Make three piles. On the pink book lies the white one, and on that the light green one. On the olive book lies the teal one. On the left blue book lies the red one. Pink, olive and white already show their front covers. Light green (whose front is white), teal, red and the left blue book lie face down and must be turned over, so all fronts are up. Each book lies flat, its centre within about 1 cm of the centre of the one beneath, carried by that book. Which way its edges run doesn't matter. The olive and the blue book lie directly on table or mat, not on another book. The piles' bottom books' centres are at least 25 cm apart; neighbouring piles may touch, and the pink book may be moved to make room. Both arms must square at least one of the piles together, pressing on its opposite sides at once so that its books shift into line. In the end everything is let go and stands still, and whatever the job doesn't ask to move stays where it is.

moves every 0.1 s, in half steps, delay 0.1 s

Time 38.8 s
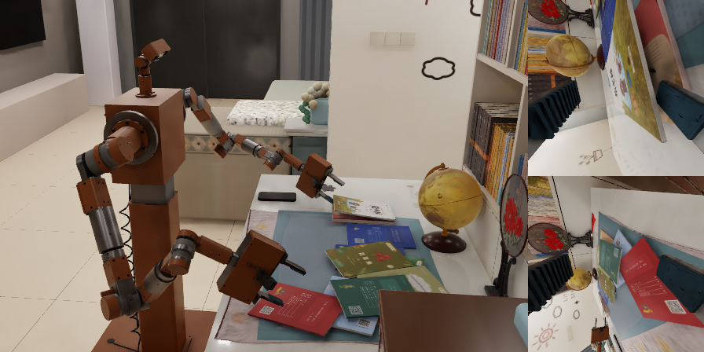C520 R521681549582554519447584488088e420700566 L576702754574537444469593521084e465676852 E500552

L485502510
L484500514
L483500512
L483502512
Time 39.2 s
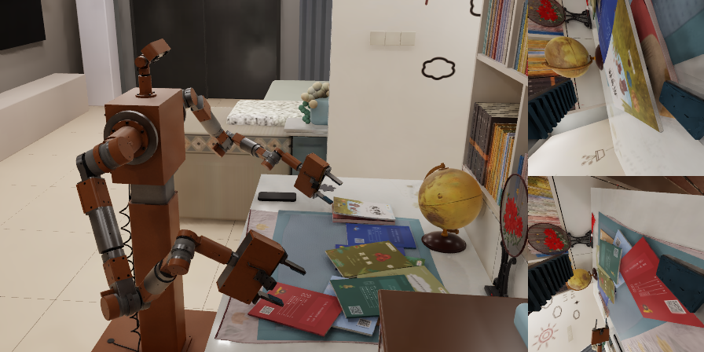C520 R521681549582554519447584488088e420700566 L574702756574538444469592523088e464675854 E500552

L483502512
L487490510
L491480507
L491476507
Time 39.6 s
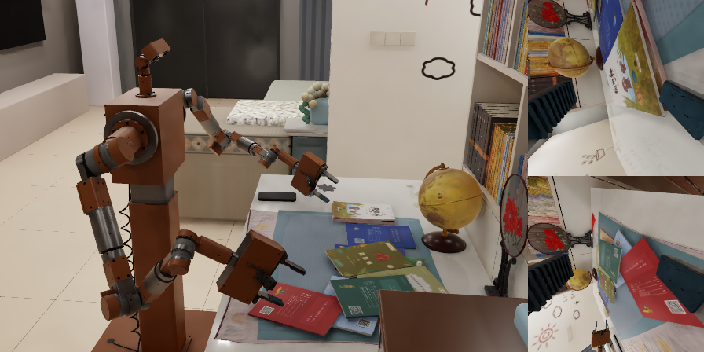C520 R521681549582554519447584488088e420700566 L571701758573538444469592523088e461674856 E500552

L491476509
L493480507
L493480505
L493478507
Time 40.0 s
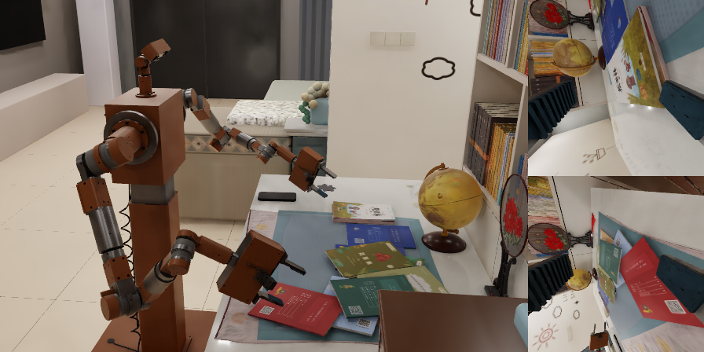C520 R521681549582554519447584488088e420700566 L569696760573539444469592523088e461670859 E500552

L493476507
L491474507
L493480507
L497492504
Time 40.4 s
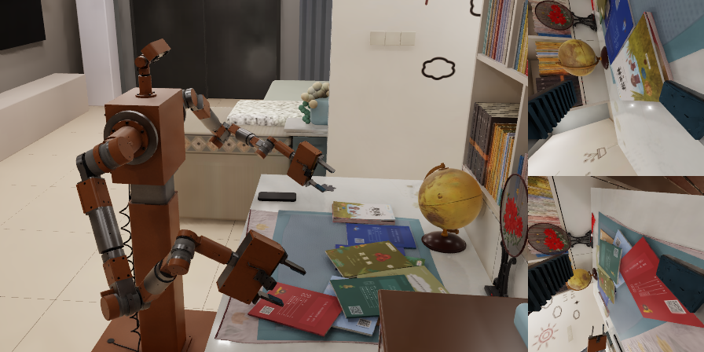C520 R521681549582554519447584488088e420700566 L567691761573539444469592523088e460667862 E500552

hold
hold
hold
L508500501500498498500e501508494
L531502504501496496500e510518481
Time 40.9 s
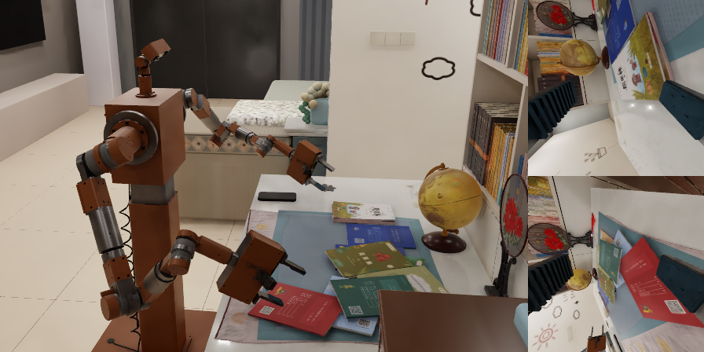C520 R521681549582554519447584488088e420700566 L567690761574538444470592523088e461667861 E500552

L561502506503492494500e522532465
L588500507503488492500e533542445
L605500503503486492500e543548426
L618500495503484494500e555550406
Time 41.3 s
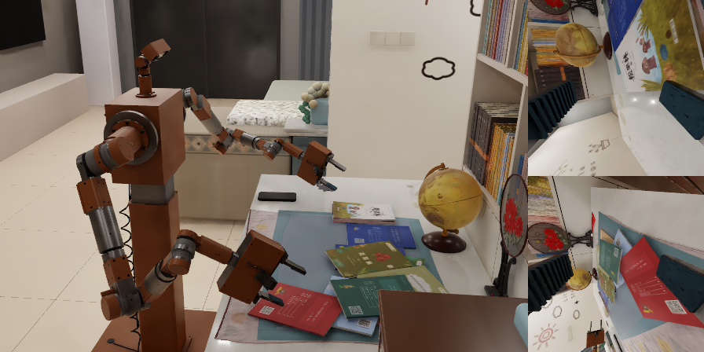C520 R522681549582554519447584488088e421700566 L582691764579536451473593523088e466673852 E500552

L623502483501484496500e563546391
L621506467502488498500e569538375
L612510444500492504500e571526360
L600512415499494508500e574510350
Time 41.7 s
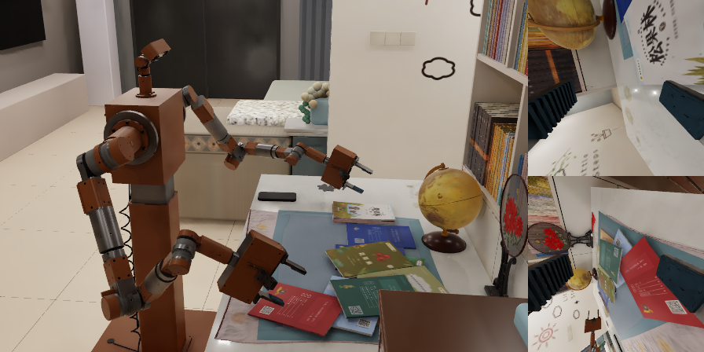C520 R522681549582554519447584488088e421700566 L608693760585536461472593523088e479682829 E500552

L579516389501500510500e568492347
L560514364499506512500e561478343
L537512342500512514500e552466348
L513506331500516514500e541456358
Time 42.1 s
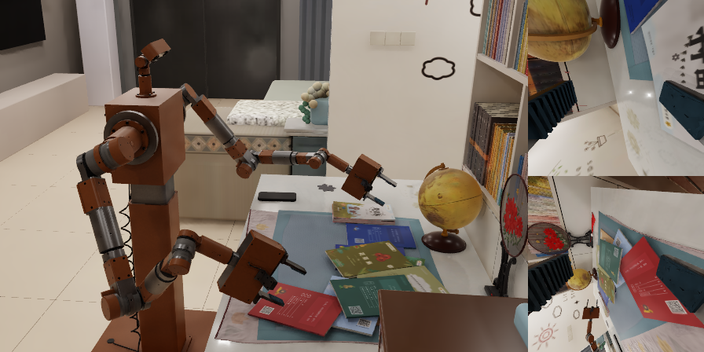C520 R522681549582554519447584488088e421700566 L624698736581544461464590525088e492681797 E500552

L495500329500520514500e530450369
L481498345501520512500e520450389
L473494366501518508500e511456410
L473492395501516506500e506466433
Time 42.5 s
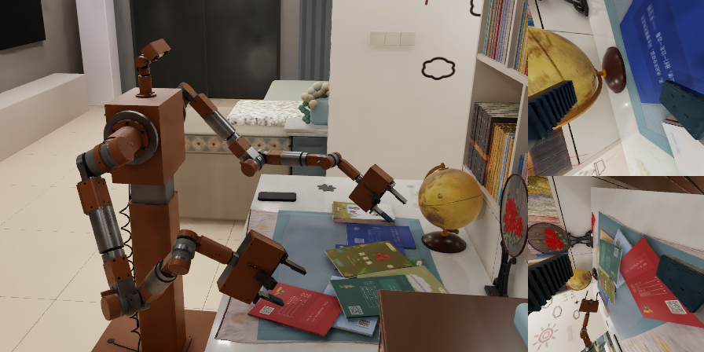C520 R522681549582554519447584488088e421700566 L622699702570552451459586531088e499671771 E500552

L482496438500510504500e503478461
L495496476e502490486
hold
hold
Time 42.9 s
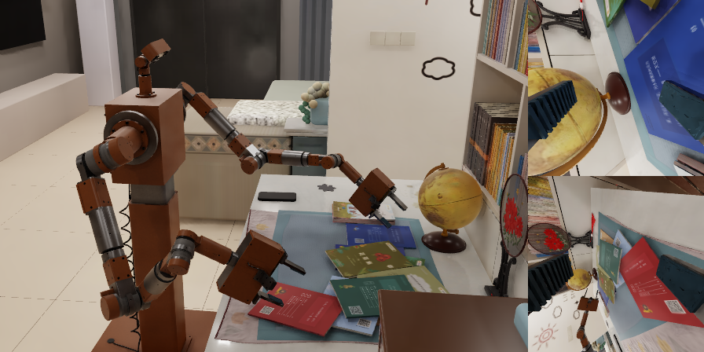C520 R521681549582554519447584488088e420700565 L619699691565554447459584534088e499667763 E500552

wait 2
L500508502
L500514500
L500514500
L500512500
